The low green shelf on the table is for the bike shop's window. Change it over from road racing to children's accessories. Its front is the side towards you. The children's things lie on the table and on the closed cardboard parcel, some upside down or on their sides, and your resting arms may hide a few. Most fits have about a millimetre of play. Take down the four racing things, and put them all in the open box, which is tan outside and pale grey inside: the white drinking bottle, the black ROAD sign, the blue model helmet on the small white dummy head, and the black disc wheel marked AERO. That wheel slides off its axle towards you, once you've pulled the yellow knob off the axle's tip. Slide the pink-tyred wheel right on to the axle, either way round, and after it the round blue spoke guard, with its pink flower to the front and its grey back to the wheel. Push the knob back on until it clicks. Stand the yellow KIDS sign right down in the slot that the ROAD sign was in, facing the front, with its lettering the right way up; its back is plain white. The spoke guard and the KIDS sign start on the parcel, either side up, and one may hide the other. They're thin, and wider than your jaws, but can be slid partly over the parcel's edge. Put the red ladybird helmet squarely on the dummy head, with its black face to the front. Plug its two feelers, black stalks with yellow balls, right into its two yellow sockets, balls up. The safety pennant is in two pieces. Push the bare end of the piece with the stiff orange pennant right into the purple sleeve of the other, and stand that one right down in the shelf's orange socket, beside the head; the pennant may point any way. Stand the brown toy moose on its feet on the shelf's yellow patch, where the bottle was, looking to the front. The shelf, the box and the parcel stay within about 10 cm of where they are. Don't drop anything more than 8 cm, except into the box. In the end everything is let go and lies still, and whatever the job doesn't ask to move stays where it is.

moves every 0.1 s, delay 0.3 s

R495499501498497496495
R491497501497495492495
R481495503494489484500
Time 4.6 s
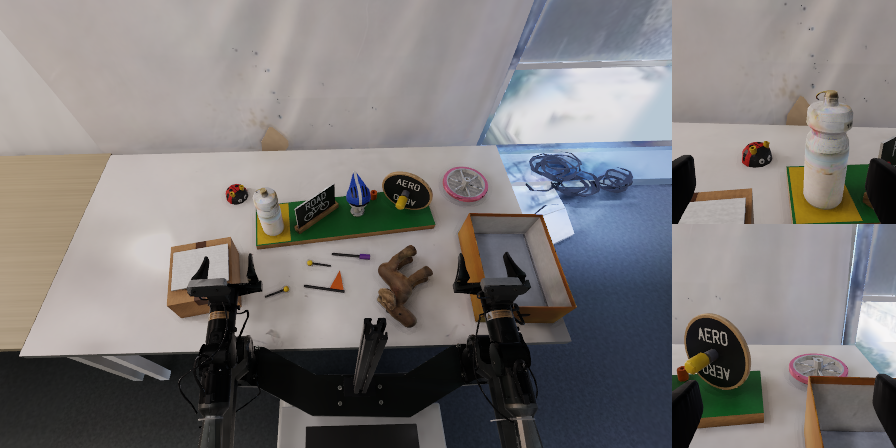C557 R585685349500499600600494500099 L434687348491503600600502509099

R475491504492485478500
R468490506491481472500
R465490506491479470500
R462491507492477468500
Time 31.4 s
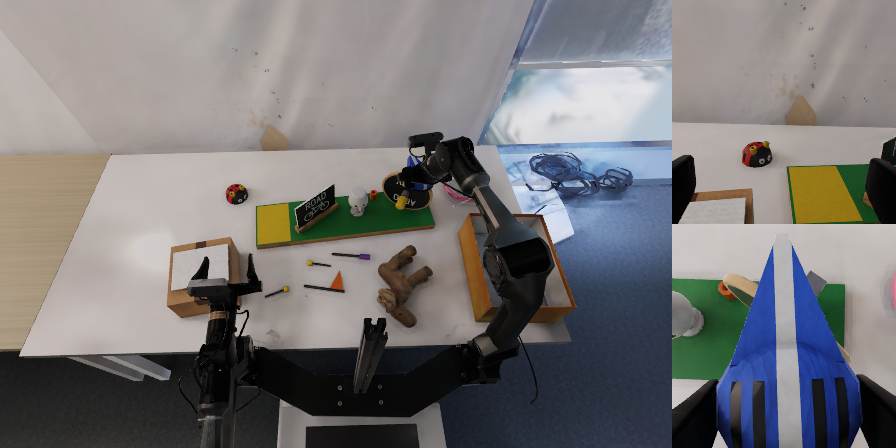C557 R561687404489590543597501523075 L433687348491503600600502509099

R562529460502488501490
R561532460504489500490
R561534460505489500490
R556539463505490499490
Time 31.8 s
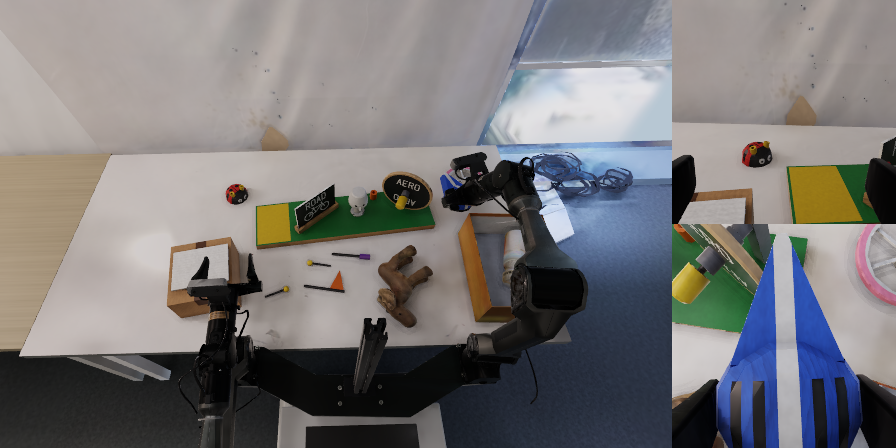C557 R584694391482589541594503535075 L433687348491503600600502509099

R552544466505491499490
R534549478504493499490
R518554488503496500490
R505551496
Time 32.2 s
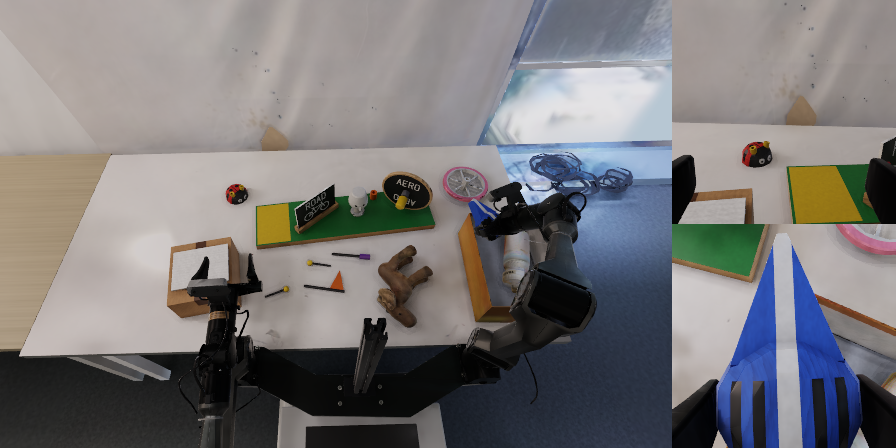C557 R607708376478587544589500545075 L433687348491503600600502509099

R500545499
R499536500
R498529500
R497522500
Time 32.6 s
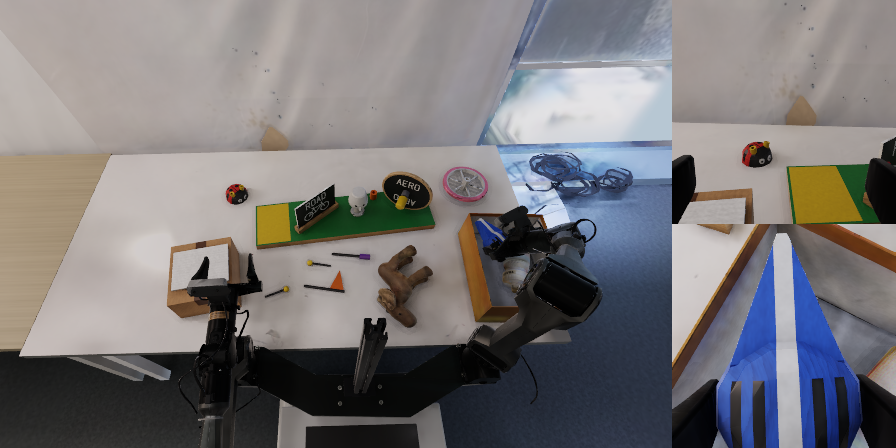C557 R610722375478586545588498548075 L433687348491503600600502509099

R496518499
R495513498
R495510498
R494508497498500503490
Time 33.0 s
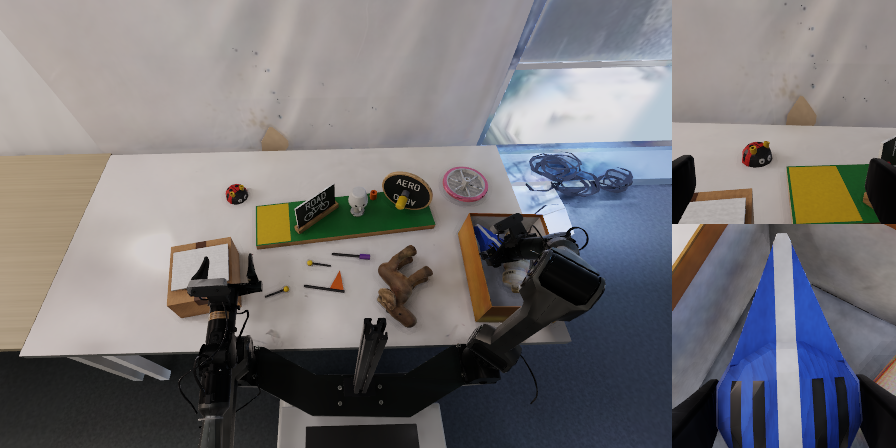C557 R611727375479586546588496547075 L433687348491503600600502509099

R494507497498500503490
R494507497498500503490
R494506497498500503490
R495505498
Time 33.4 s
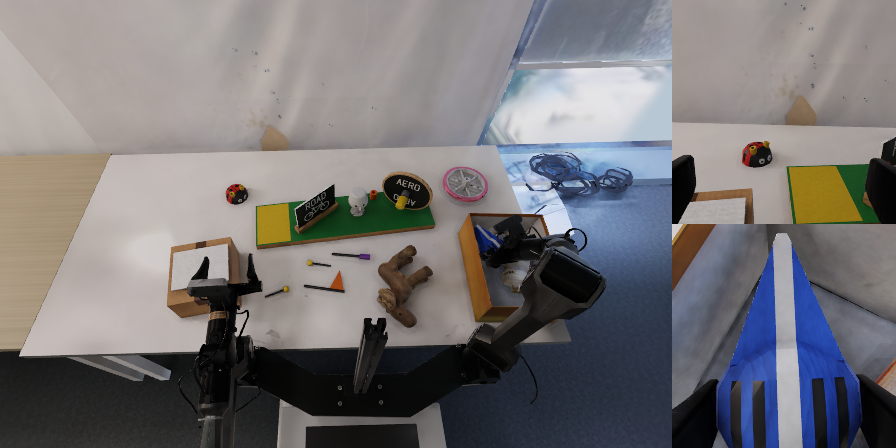C557 R611728375478586546588497547075 L433687348491503600600502509099

R496503498
R497502499
R498501499
hold
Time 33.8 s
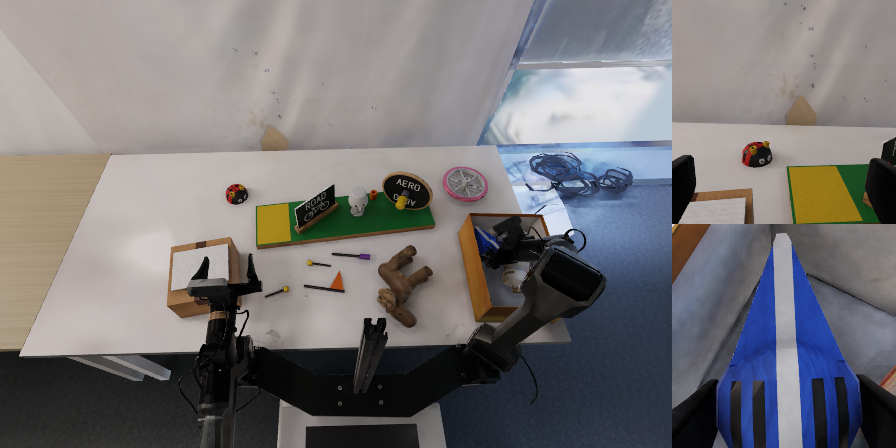C557 R610730375477586545588499547075 L433687348491503600600502509099

hold
hold
hold
hold
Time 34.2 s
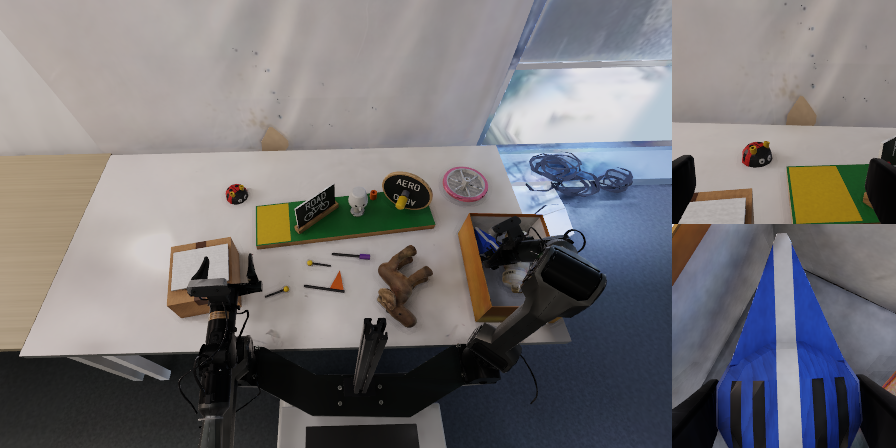C557 R610730374477586545588499547075 L433687348491503600600502509099

R500500500501500499520 L503500503497502501460
R500500500501499499520 L506499506494503503460
R501488499501500499516 L511498513489507506460
R503475498 L517497518485510509471
R503461497 L523497526481513512484
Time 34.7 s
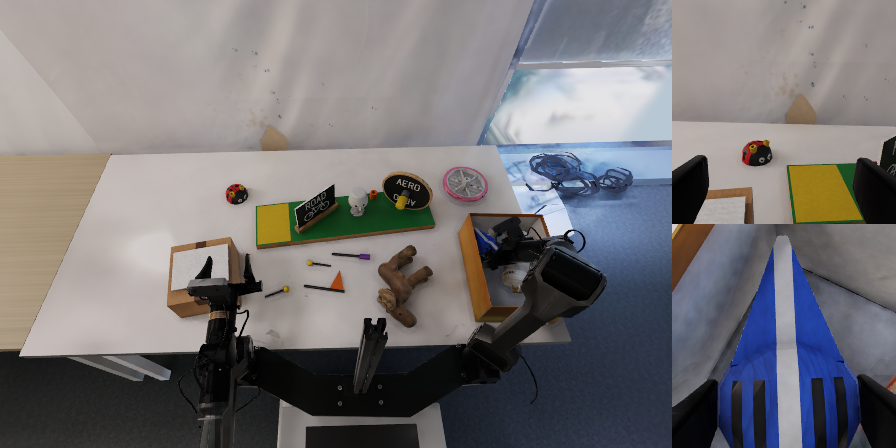C557 R609730374476586545588500548092 L434687349493507600600503507058

R505453497 L527497531477515513495
R503448494501503499500 L531498536476516513500
R500446491502506499500 L534500539475517513500
R491443484506513498500 L537502542476517512500
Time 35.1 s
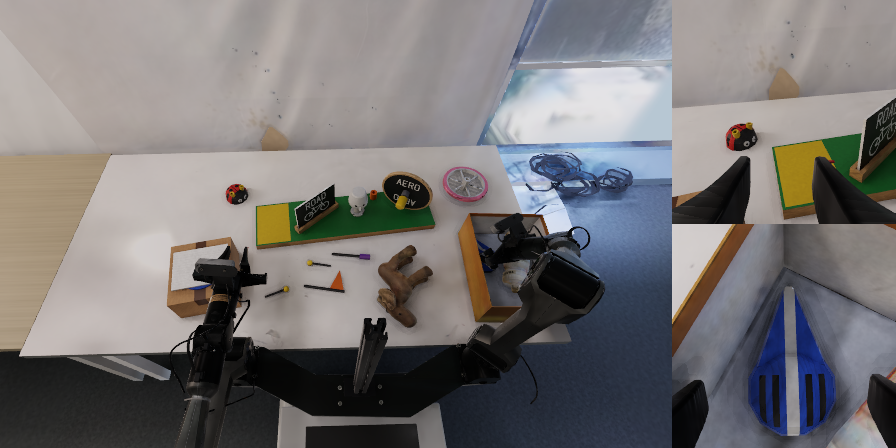C557 R609719373476586545588500548093 L442686358505529596599514491036

R482440479509520497500 L539503544477518510500
R476441474512524498500 L542506548480518506500
R472446471513526501500 L545509551481519503500
R473454472514524503500 L548513555484520500500
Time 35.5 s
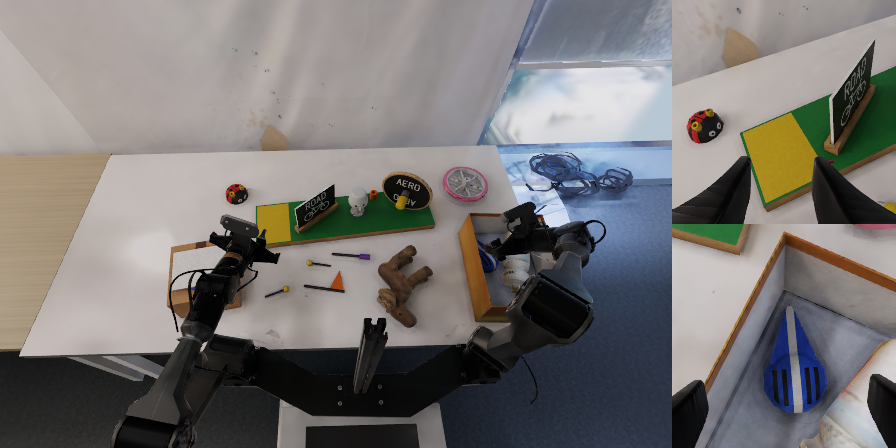C557 R606699369485582555594494534093 L453686372516555582592522467036

R476459473514523504500 L550516557485521498500
R482466477512519504500 L550516556489522495500
R486471480511516504500 L549518554490521493500
R490478485509512503500 L544519546493519492500
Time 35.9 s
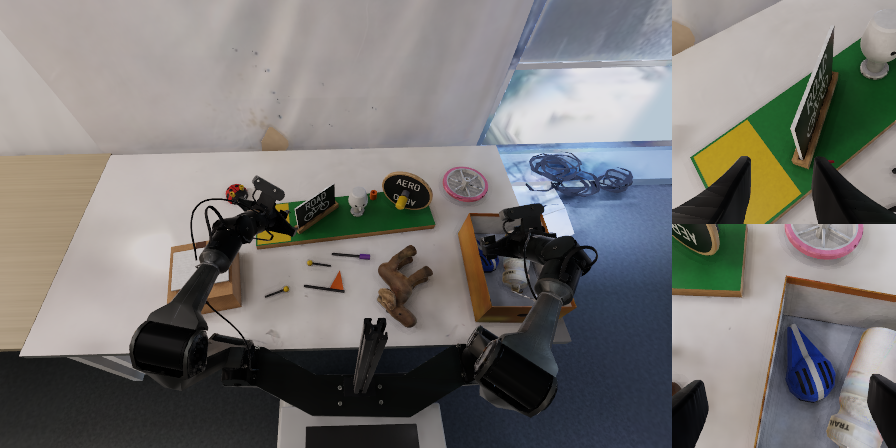C557 R596684360499573569599494508093 L467692392531570564582515444036

R493482488508509503500 L539518539495516492500
R496486491506507502500 L531517529497511494500
R498488493505505501500 L526515523498508495500
R500491496504504500500 L520513516499505497500
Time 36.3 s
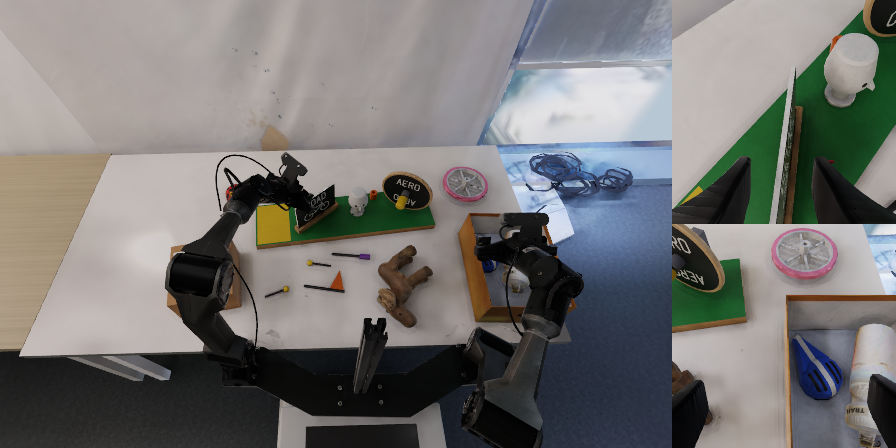C557 R592677354504566575600498496093 L481699408548572550570504428036

R501493498503503499500 L518511510499503498500
R502494500503502499500 L516508505
R504493501503502498500 L513505505
R504493501503501498500 L509501504
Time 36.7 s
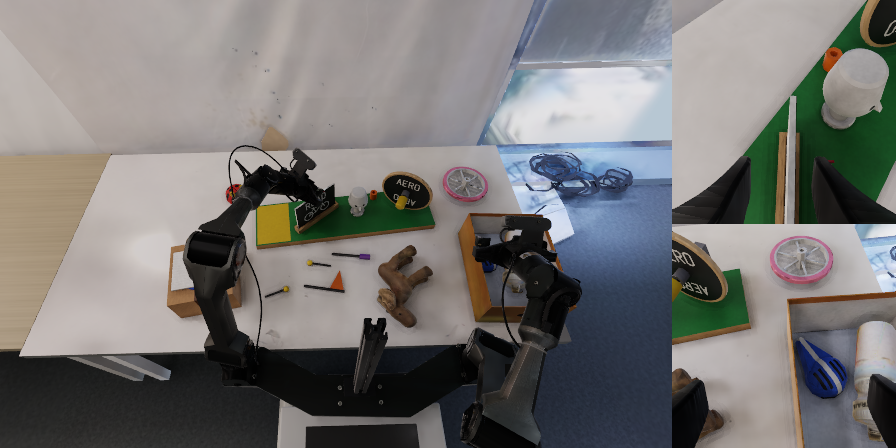C557 R591676353505565576600500493093 L485705414551572547566501425036

R503493501503501498500 L507499503
R503494501503501498500 L506498501
R502495502 L505498501
R502496501 L505498501
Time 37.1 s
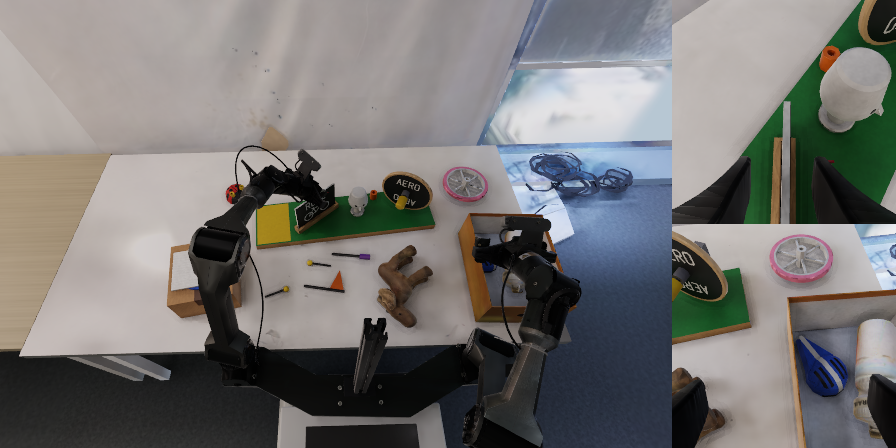C557 R591675353506565576600500492093 L487706414551572546566501425036

R501498501 L505498500
L504498500
L503499500
hold
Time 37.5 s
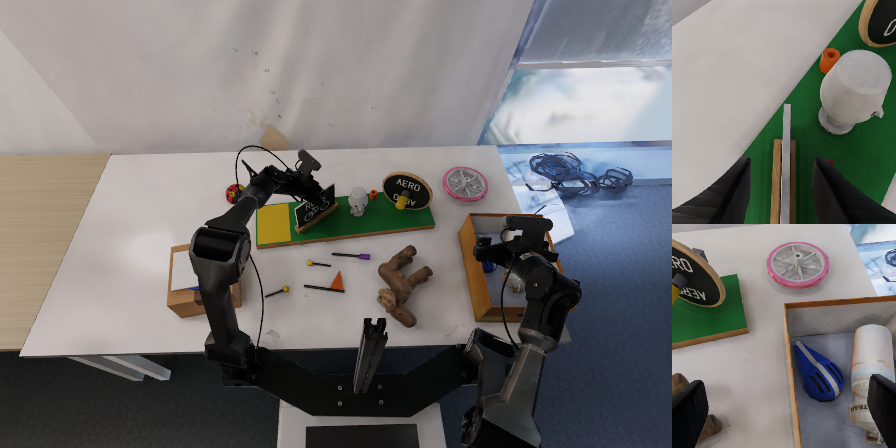C557 R592674353507563577600499492093 L488706415552572546566501425036

hold
hold
hold
L504505504
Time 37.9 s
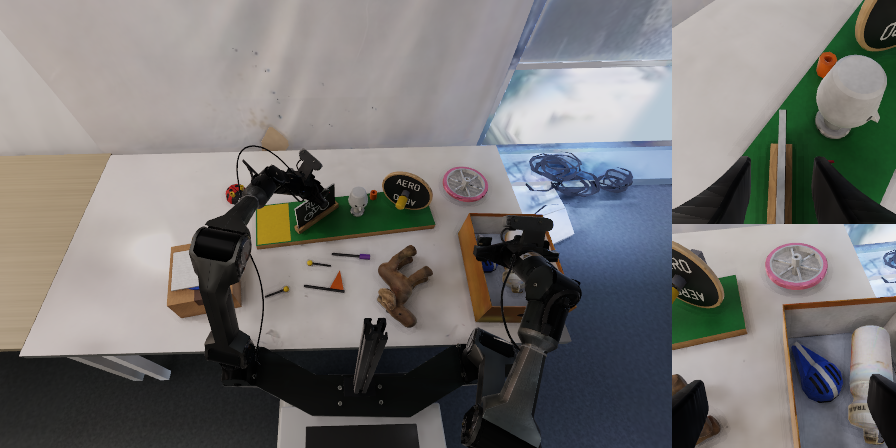C557 R592674353507563577600499492093 L488706415552571547566501425036

L508510508
L511513509
L511513509
L509510508
L507508507500500499500
L505506505
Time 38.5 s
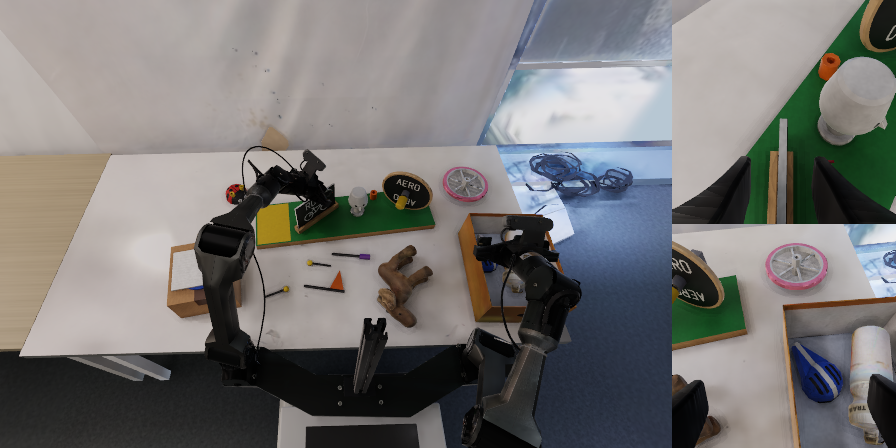C557 R592674353507563577600499492093 L492710418552572546566500425036

L504505504
L502502502
hold
hold
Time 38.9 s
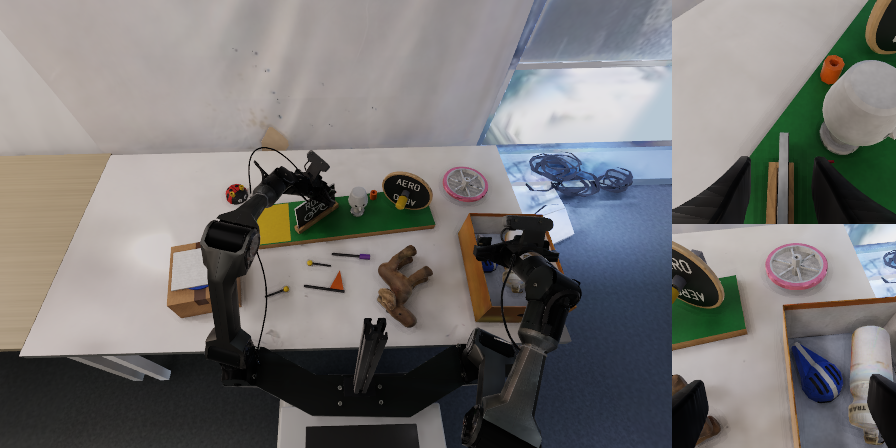C557 R592674353507563577600499492093 L493712419553571546566500425036

hold
R497502501499502506460 L500500500500500500464
R495503503498504511460 L500500500500500500464
R489505504498507521460 L500488500500500500479
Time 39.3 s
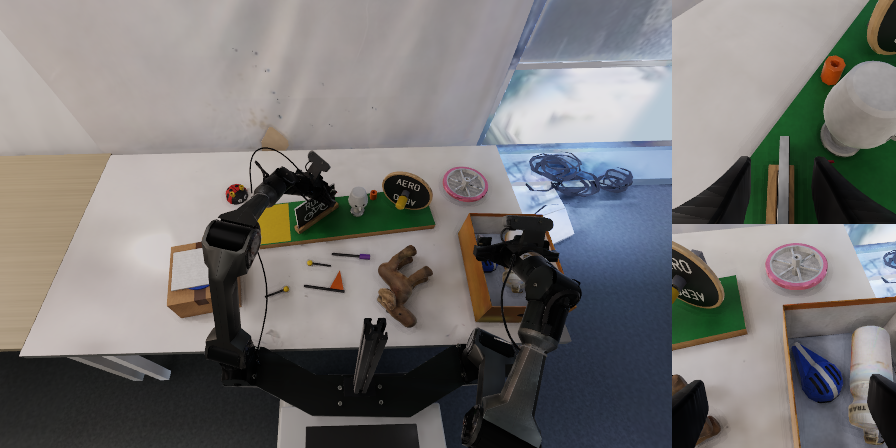C557 R592674353507563577600499491086 L493713420553571546566500425028

R484509506497509529476 L499476500
R479510507496510535489 L501468494496498498500
R478511507495512538500 L502461488492498495500
R477512506495513540500 L509467475483495490496
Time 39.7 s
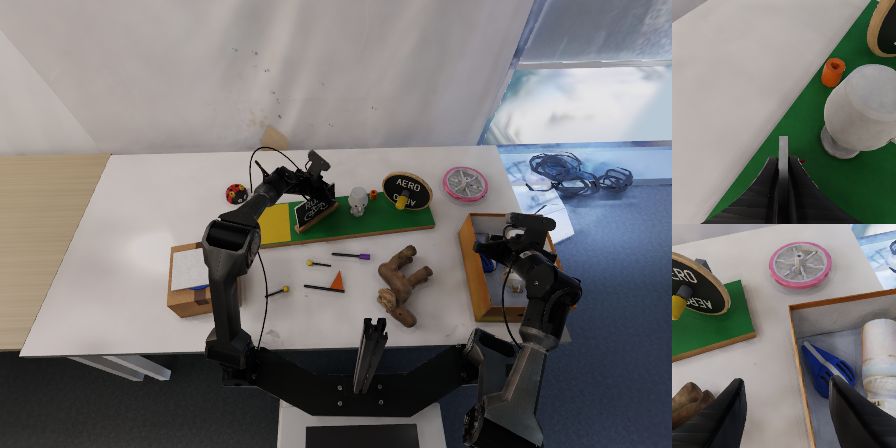C557 R590674354502563577598515485039 L494711420553571546566500425005

R477512506494514540500 L515477465475494486496
R477513506493514541500 L523488462469491482496
R477513506493513541500 L530492463467490480496
R477513506492513541500 L536492465466489479496
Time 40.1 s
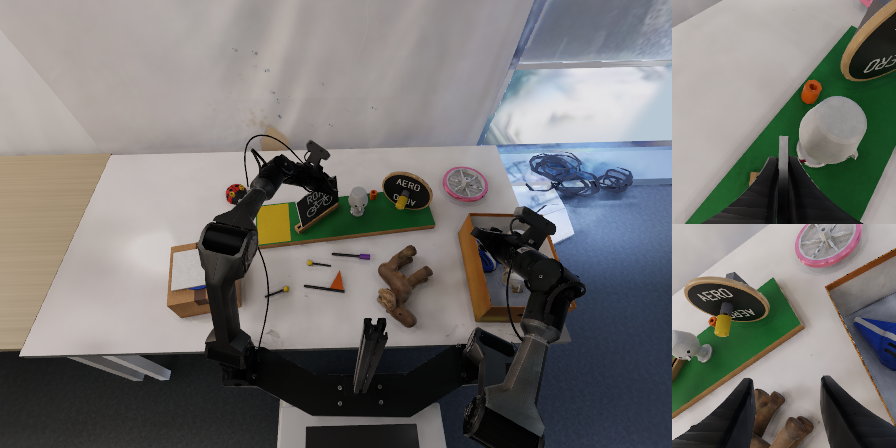C557 R583675357487563577580552471038 L496700415558572539569483430005

R477512505492513540500 L539492468466489478496
R478511505491513540500 L540493470466488478496
R479511506491513540500 L541494472465488479496
R481510507491513539500 L540496473464488480496
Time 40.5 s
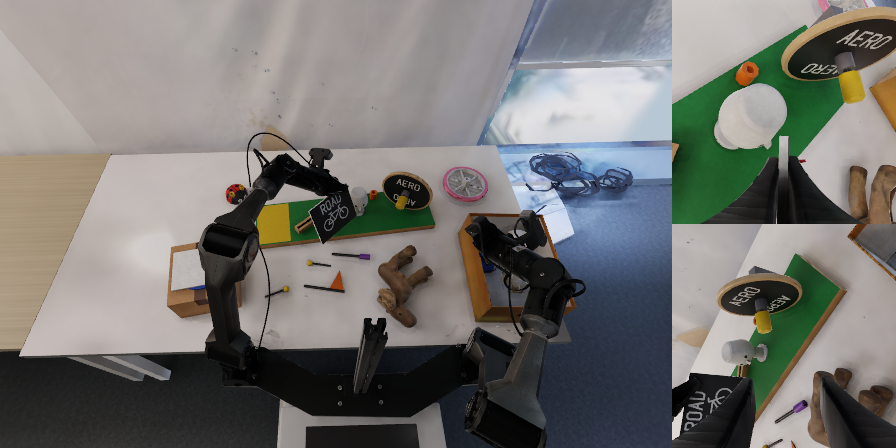C557 R576678359472558576541579455038 L509697403572566520567441455005

R482510508491513539500 L540497472463488481496
R482511510491511533500 L540497473463488482496
R482513513492508528500 L540497474463488482496
R486513514494505518500 L538496475464488483496
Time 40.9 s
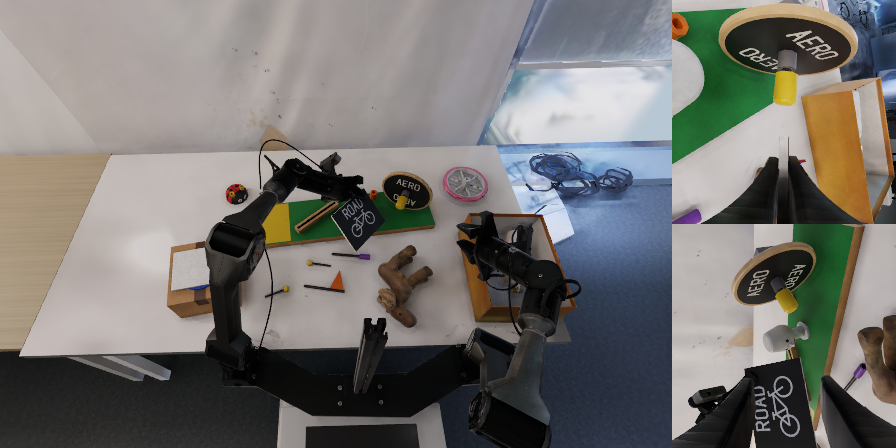C557 R570680361460550577499584445038 L523695396584554510555417492005

R489514514496503510500 L537496477464488484496
R493513512497501505500 L532497481468490487496
R495512509498501503500 L527497484472491489496
R496510504 L520498487477493492496
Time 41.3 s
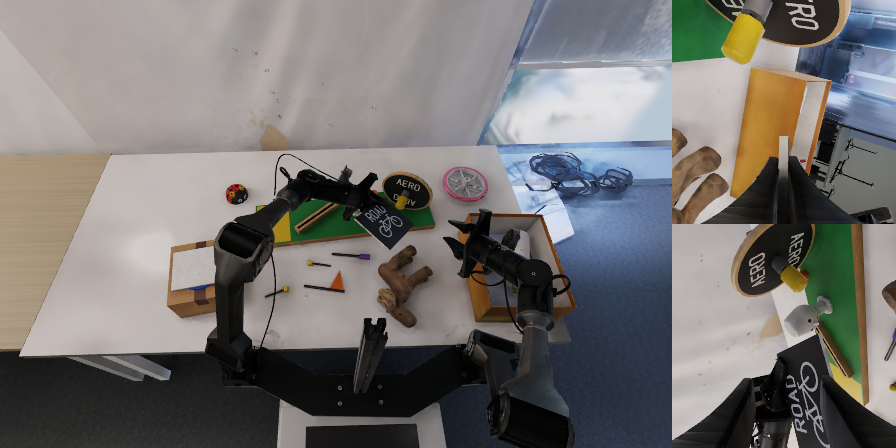C557 R566682365456546577481580442038 L535693389591541505538412527005

R497509501 L516499490482495494496
R498508499 L511501492486497496496
R498508499497499501500 L507502494490498497496
R498508499497499501500 L503503495493499499496
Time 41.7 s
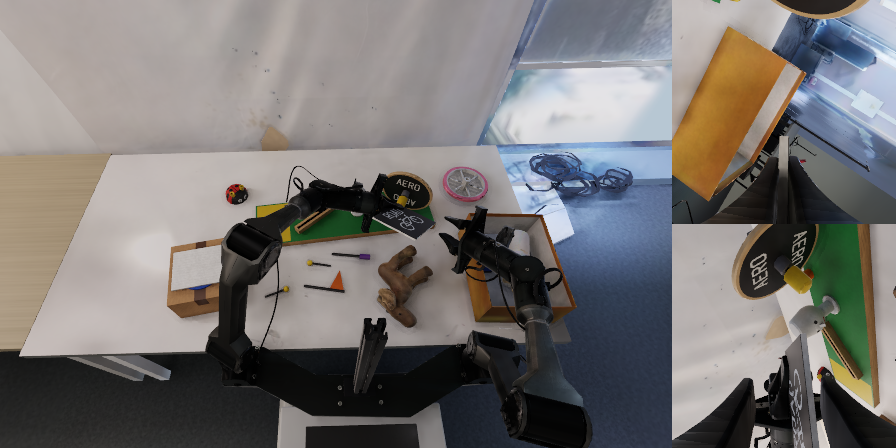C557 R565683367456545578479579443038 L543691385595532504525418552005

R498508499497499501500 L501503496496499499496
R498507499 L500503497497500500496
R498504499 L499503497
R498502499 L499502497
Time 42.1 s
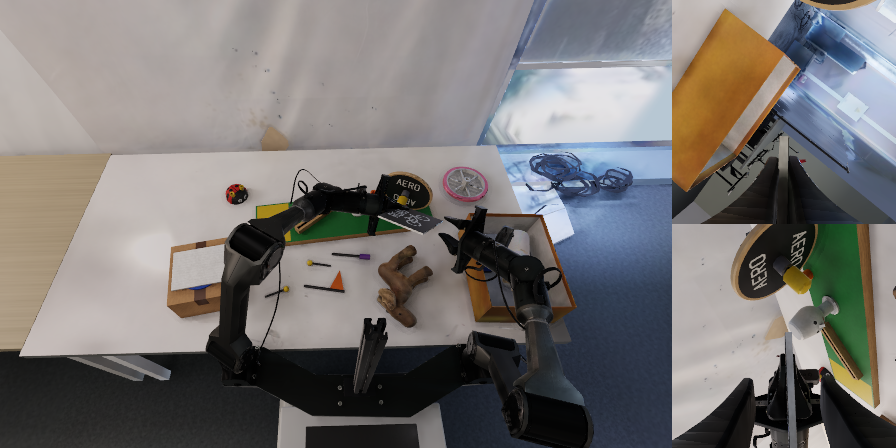C557 R565684367456546577479578442038 L545691384595530504522422558005

L499502497
L499502497
L499502497
L500501498
